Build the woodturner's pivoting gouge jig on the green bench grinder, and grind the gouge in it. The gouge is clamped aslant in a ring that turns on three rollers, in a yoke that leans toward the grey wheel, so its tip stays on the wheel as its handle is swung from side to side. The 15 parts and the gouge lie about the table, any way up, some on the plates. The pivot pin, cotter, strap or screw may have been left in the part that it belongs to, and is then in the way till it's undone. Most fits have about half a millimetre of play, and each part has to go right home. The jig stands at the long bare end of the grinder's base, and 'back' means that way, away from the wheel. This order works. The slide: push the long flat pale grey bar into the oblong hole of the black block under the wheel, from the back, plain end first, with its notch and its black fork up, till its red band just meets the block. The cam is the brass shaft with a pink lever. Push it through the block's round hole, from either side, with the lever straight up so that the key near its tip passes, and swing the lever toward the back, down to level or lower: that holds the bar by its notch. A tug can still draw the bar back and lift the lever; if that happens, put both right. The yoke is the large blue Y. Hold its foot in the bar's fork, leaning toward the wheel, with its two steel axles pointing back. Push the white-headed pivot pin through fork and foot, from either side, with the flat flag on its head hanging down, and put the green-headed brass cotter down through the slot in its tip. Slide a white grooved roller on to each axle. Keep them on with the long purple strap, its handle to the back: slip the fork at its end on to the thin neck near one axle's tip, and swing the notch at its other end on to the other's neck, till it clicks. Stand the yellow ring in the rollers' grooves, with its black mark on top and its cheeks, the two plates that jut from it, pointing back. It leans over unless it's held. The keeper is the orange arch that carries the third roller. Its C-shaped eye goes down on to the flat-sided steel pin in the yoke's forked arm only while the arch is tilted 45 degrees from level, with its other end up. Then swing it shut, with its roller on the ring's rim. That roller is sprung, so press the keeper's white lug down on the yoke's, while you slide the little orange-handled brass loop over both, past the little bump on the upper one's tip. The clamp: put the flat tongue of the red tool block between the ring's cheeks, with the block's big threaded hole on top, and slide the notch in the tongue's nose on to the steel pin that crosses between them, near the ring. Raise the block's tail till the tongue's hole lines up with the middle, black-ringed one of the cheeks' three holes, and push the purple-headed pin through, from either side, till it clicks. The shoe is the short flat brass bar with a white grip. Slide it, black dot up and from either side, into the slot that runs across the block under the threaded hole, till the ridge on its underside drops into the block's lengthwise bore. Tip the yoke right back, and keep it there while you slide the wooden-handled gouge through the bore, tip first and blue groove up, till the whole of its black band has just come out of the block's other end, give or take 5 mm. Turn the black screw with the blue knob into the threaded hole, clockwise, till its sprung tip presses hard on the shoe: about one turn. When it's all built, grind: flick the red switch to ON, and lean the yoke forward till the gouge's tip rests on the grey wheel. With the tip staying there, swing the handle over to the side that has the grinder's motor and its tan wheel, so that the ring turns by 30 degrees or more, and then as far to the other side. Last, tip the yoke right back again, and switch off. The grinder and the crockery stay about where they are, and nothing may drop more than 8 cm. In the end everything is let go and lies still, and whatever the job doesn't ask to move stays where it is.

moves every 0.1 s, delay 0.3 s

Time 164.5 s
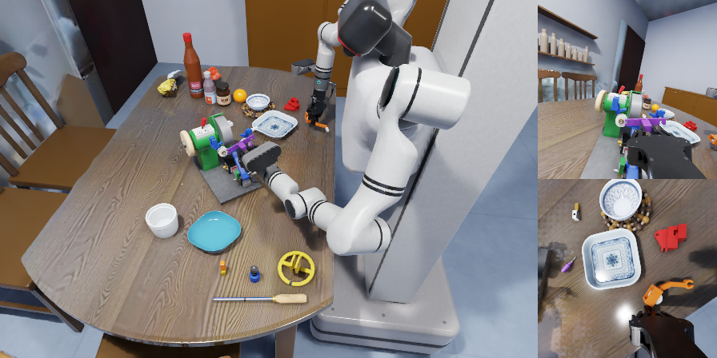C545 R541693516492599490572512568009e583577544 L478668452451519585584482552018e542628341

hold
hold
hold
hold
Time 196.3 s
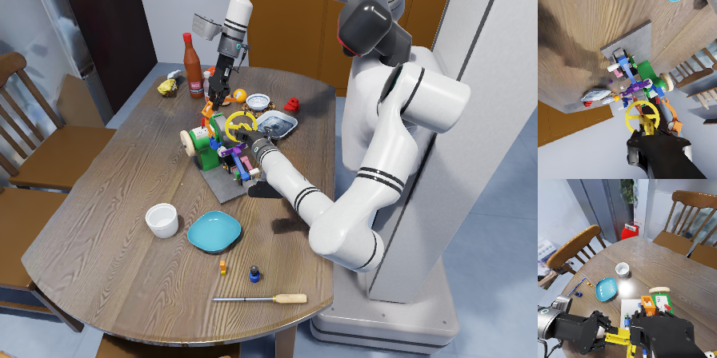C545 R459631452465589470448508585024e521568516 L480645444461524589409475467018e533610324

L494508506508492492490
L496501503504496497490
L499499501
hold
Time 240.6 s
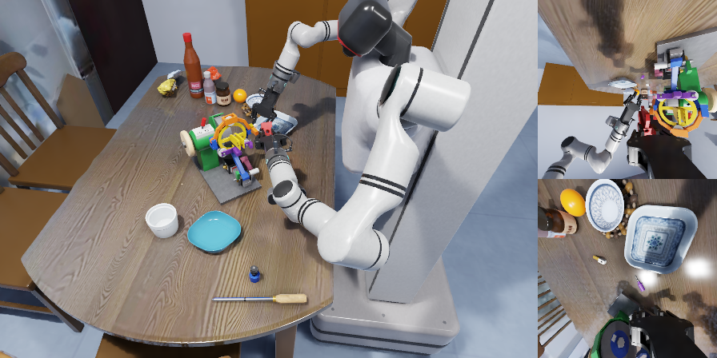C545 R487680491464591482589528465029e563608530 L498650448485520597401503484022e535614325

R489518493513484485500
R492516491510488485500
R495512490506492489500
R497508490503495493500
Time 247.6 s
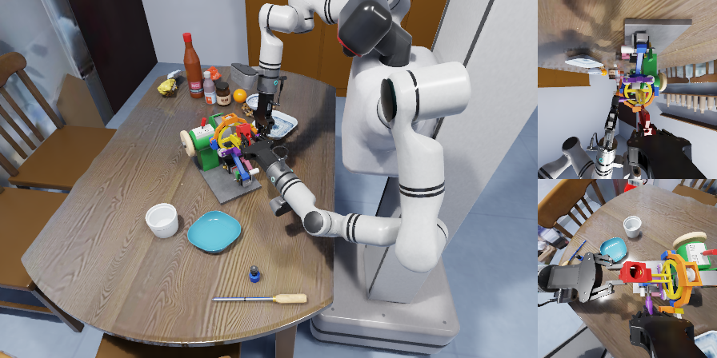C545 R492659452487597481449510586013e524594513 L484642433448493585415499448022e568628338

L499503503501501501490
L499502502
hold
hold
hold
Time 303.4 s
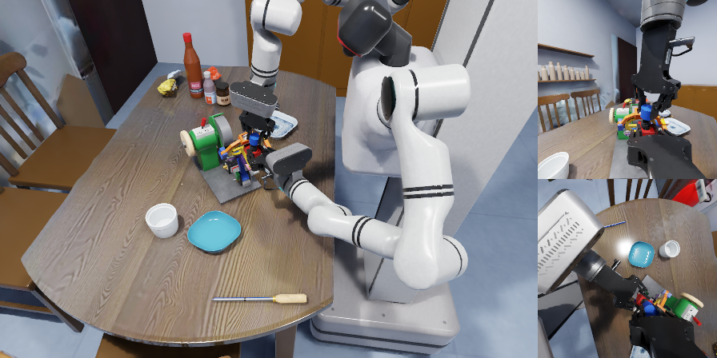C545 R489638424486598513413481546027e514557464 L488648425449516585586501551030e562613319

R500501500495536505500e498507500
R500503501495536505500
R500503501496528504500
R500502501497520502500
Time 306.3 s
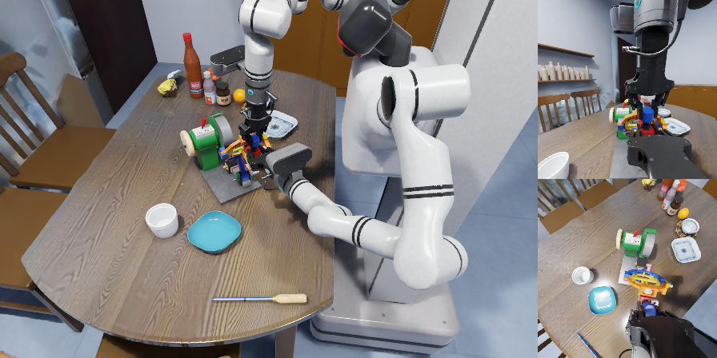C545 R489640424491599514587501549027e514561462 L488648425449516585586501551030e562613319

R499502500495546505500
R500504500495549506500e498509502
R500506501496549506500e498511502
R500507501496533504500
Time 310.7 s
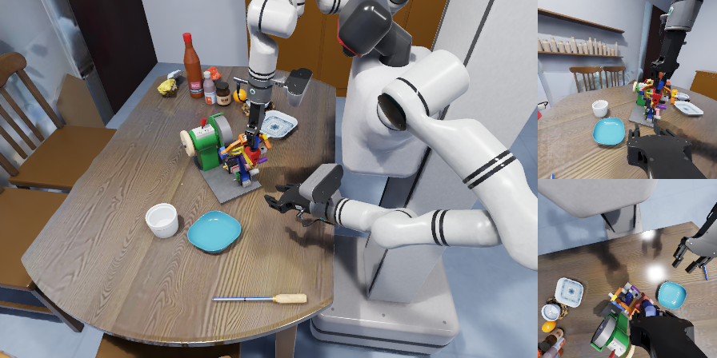C545 R488641425487599511468506406027e512566466 L503661385430547554557491582038e596590320

L516534452493481491500
L516535453494481492500
L515536455495481493500
L514537457495482493500
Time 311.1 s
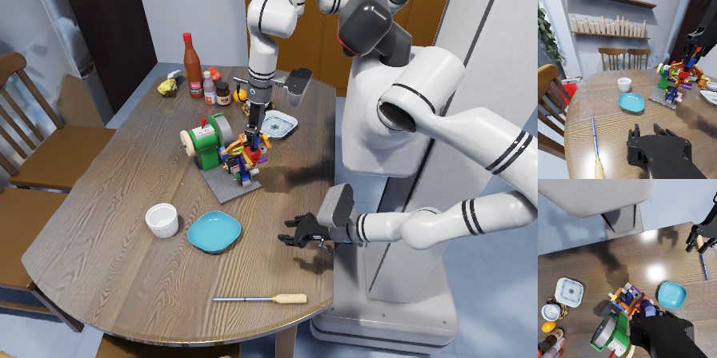C545 R488641425487599511468506406027e512566466 L509672368426560532536494593038e606588329

L512533463495484494500
L510529468495486496500
L507520479497490497500
L504513486499493498500
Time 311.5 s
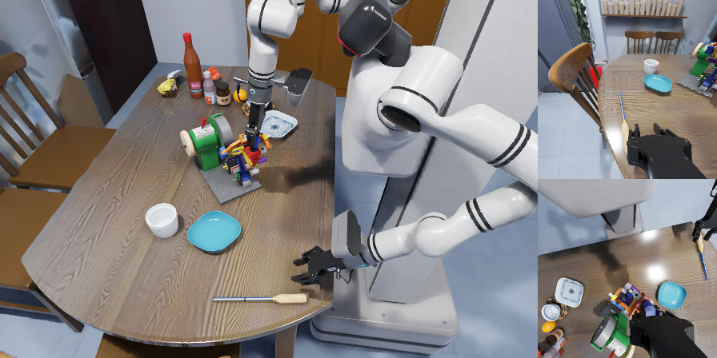C545 R488641425487599511468506406027e512566466 L515687351428569509512499599038e611592339

L501505493499497500500
L500502498
hold
hold
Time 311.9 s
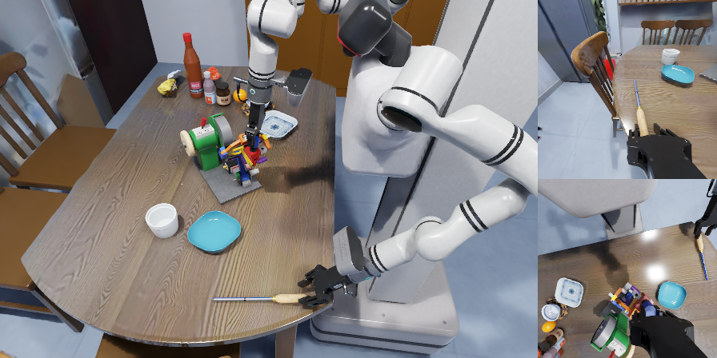C545 R488641425487599511468506406027e512566466 L517693344429571500502502600038e612596345

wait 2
L498502499
L497504499
L495505500
L494505500
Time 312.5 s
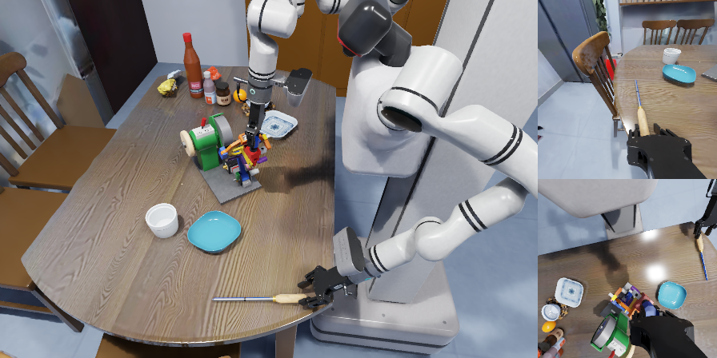C545 R488641425487599511468506406027e512566466 L517693344429571500502503600038e612597346

L494505500500501501500
L495505500
L494504500
L493504500
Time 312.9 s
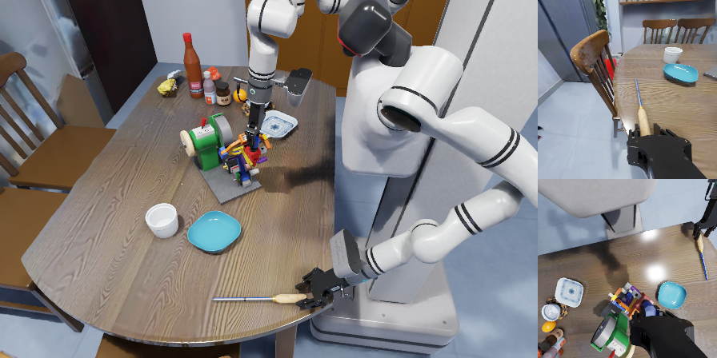C545 R488641425487599511468506406027e512566466 L516696344429571500502503600038e611599345

L494504500
L494505500
L494505500
L494504500
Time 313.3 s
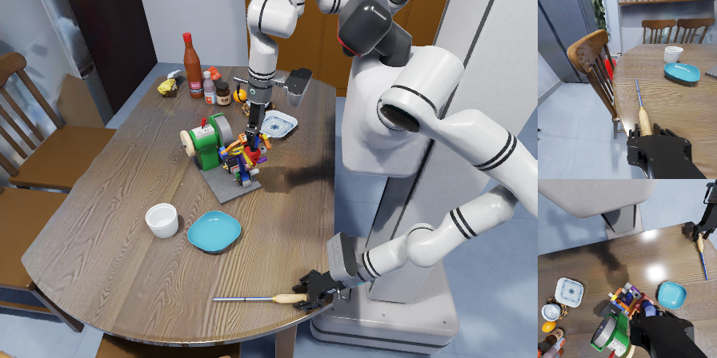C545 R488641425487599511468506406027e512566466 L514697344429570500503503600038e609601345

L495503500
L496503500
L498502500
hold
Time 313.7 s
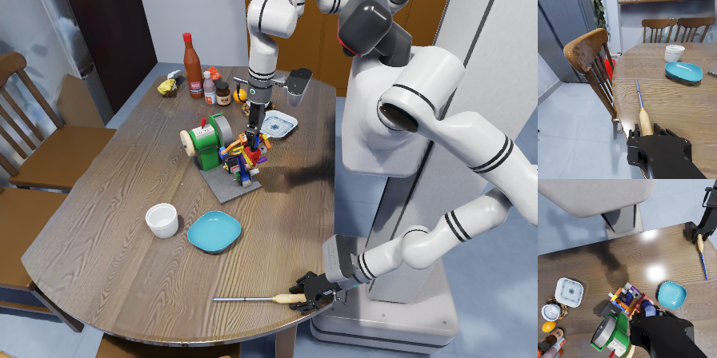C545 R488641425487599511468506406027e512566466 L512699344429570500503503600038e608603344

hold
hold
L499501500500500500462
L499501500500500500462
L500500500500500500475
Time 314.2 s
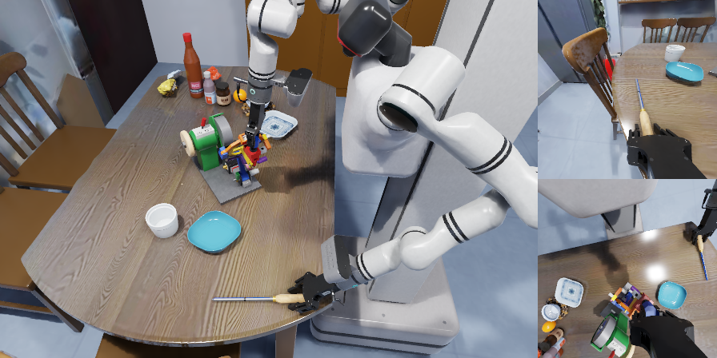C545 R488641425487599511468506406027e512566466 L511700344429570500503503600032e607604344

L500500500500500500480
L500500500500500500480
L500500500500500500480
hold
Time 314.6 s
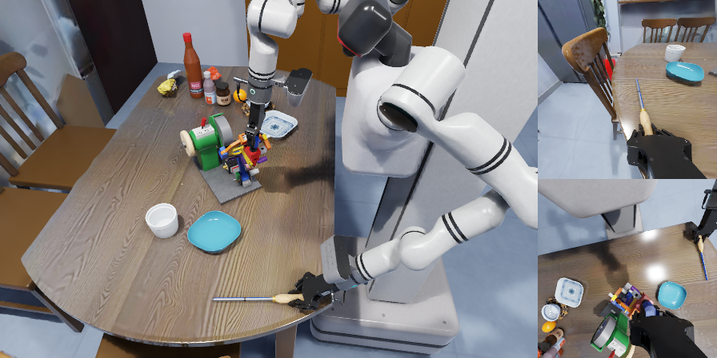C545 R488641425487599511468506406027e512566466 L511699344429570500503502600021e607602342

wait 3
L500488502501501500490
L501477504502502499490
L503470512506506497490
L506470517509509495490
L505468524512515493490
L506468530514519492490
L505469531516522493490
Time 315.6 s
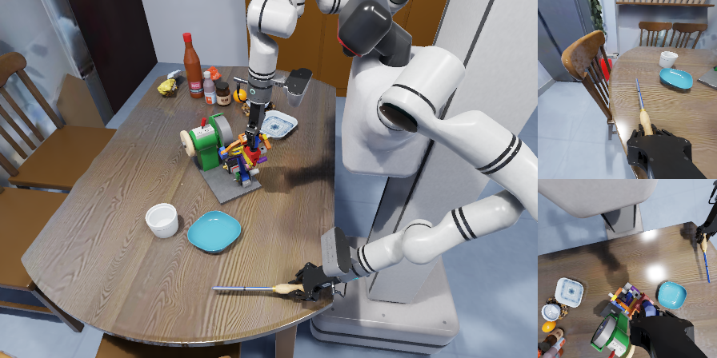C545 R488641425487599511468506406027e512566466 L512689349431572511509494599021e603593331

L505471531517523494490
L503473527516523495490
L501473527517523496490
L501474525518523497490
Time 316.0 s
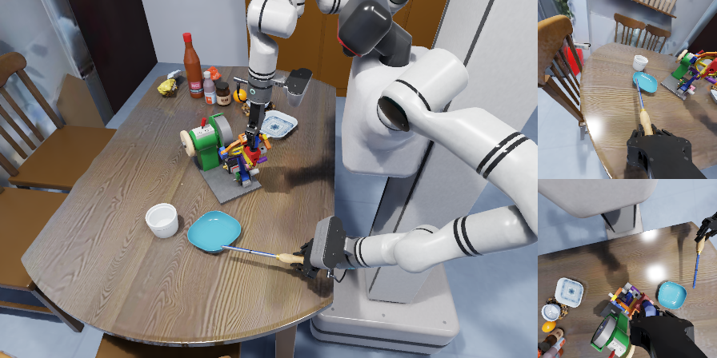C545 R488641425487599511468506406027e512566466 L514677362447571545532467589021e584576311

L501474525518523498490e457506496
L502478523518523498490e464520499
L503482522519523499490
L501489517517520500490
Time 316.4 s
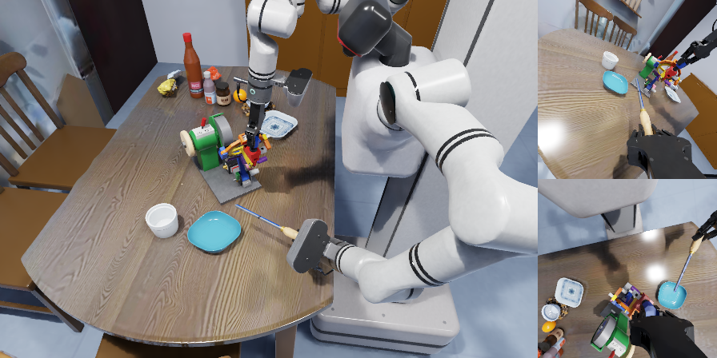C545 R488641425487599511468506406027e512566466 L515667372469559575552444565021e560572304

L500494515515518500490
L500499510510513500490
L500500508507508501490
L501500504504504500490
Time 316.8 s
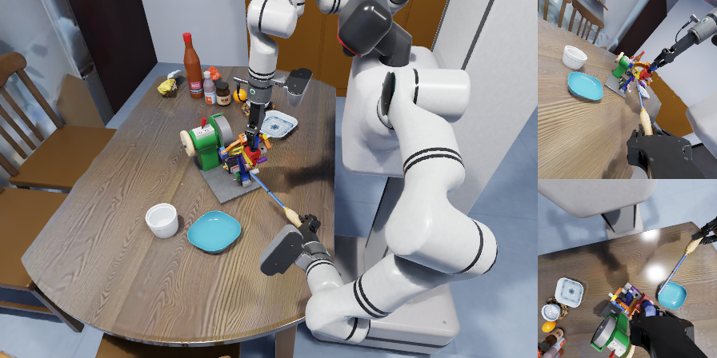C545 R488641425487599511468506406027e512566466 L516663377495539592566432532021e547584306

L502499503
L502498502
hold
hold
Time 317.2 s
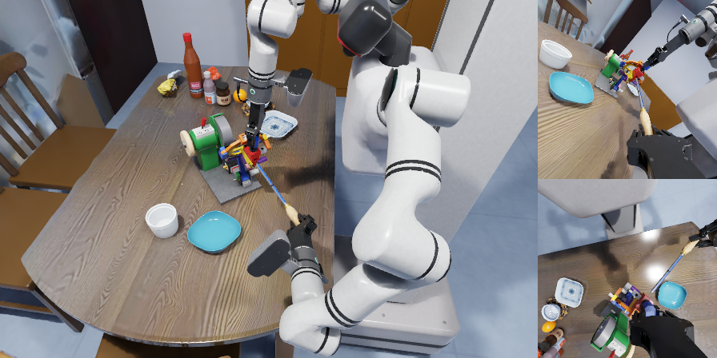C545 R488641425487599511468506406027e512566466 L515664378500535594568431526021e542590308

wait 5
L499500502
L497500505
L497501505
L497500504
L497500503
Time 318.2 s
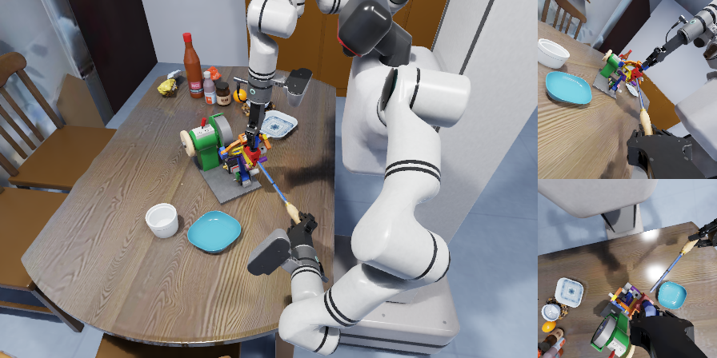C545 R488641425487599511468506406027e512566466 L516663380500534594568431525021e542590308

L497500502
L498500501
hold
hold
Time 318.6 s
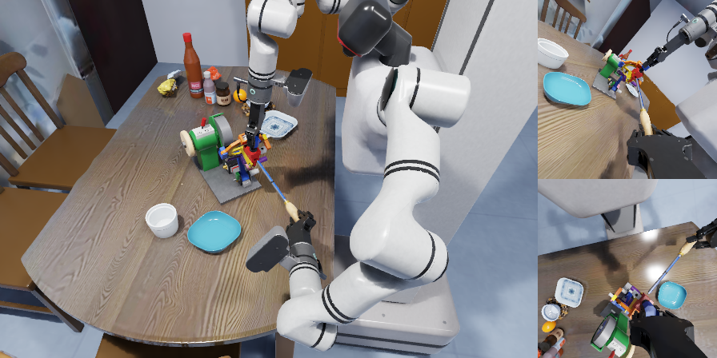C545 R488641425487599511468506406027e512566466 L515663381501534594568431525021e541590308

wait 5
L498500502
L496499504499501501490
L496499505
L496499505
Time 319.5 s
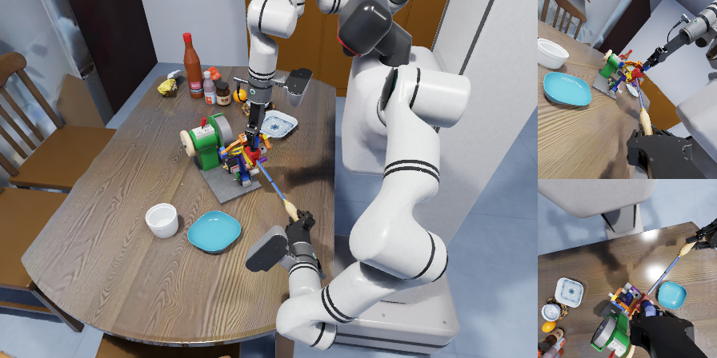C545 R488641425487599511468506406027e512566466 L515663381500535594568431525021e541590308

L497500505
L497499505
L497499505
L497499506
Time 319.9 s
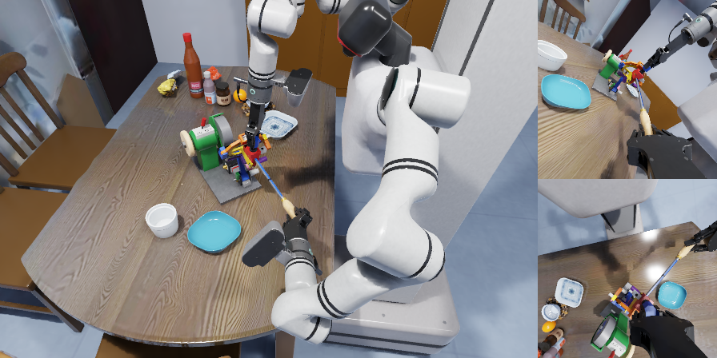C545 R488641425487599511468506406026e512566466 L513663383501535594568431525021e540589308

L497499505
L497499505
L497499506
L497499506
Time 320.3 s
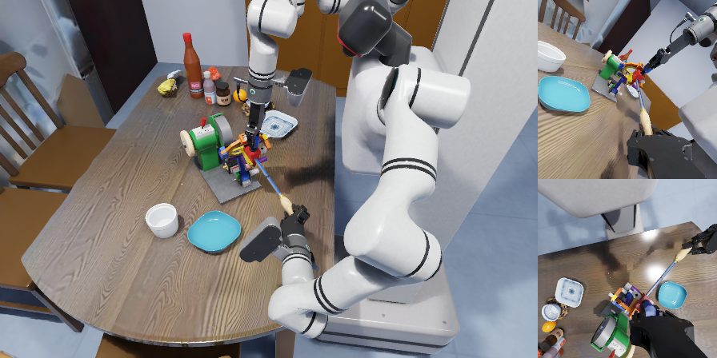C545 R488641425487599511468506406026e512566466 L512663386501535594568431525021e539589309

L497499505
L497499505
L497499505
L497499506
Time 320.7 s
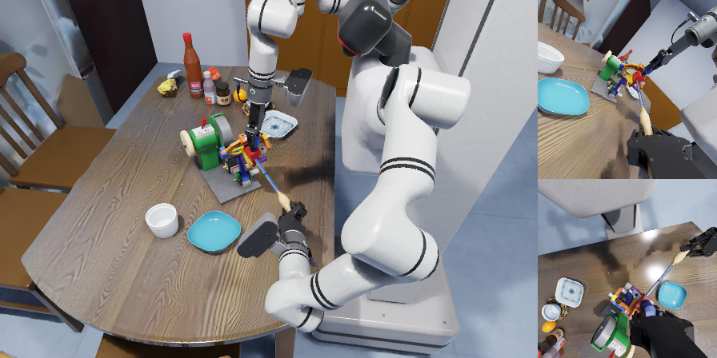C545 R488641425487599511468506406026e512566466 L511662388501535594568431525021e538589309

L497498506
L497498505
L497499505
L497499506
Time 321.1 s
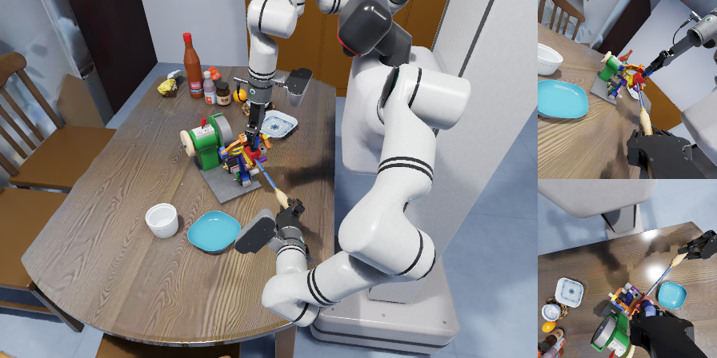C545 R488641425487599511468506406026e512566466 L509662390501535594568431525021e537589309

L497499506
L497499506
L497499506
L497499506
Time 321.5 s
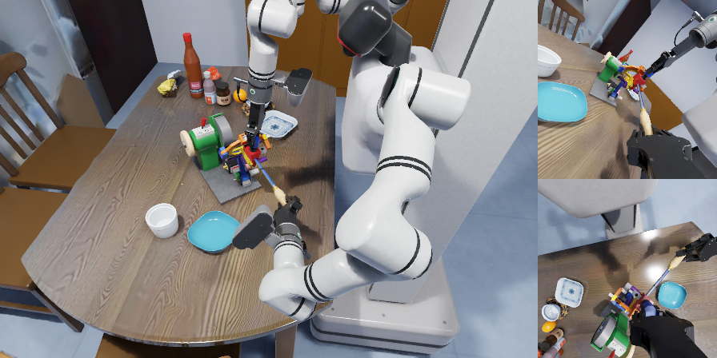C545 R488641425487599511468506406026e512566466 L508661392501536593568432525021e536589309

L497498506
L497498507
L497499506
L497499506
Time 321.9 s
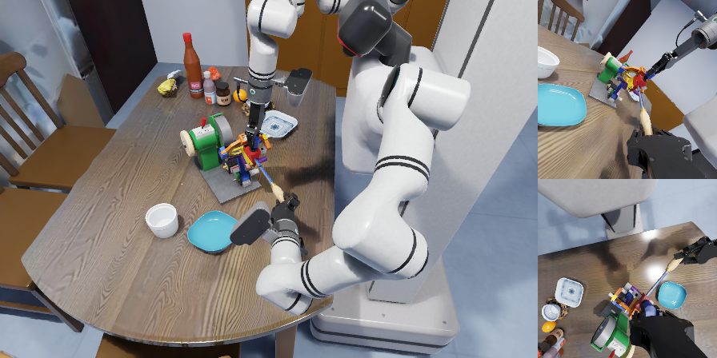C545 R488641425487599511468506406026e512566466 L507661394501535594568432525021e535589310

L497499506
L497499506
L497499506
L497498507
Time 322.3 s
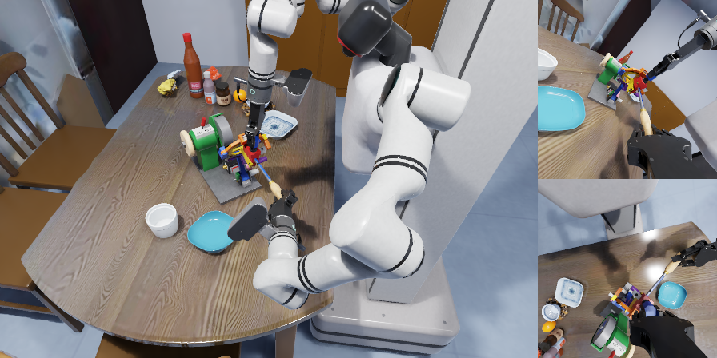C545 R488641425487599511468506406026e512566466 L505661396501536593568432525021e534589310

L497498506
L497499506
L497499506
L497499506
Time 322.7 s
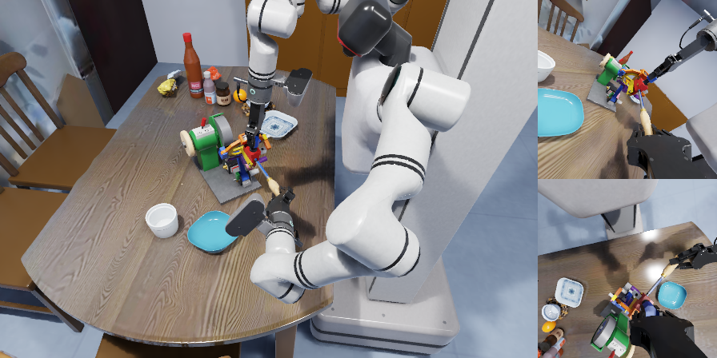C545 R488641425487599511468506406026e512566466 L504660398501536593568432525021e533589311

L497499506
L497498507
L497498506
L497499506e501504501
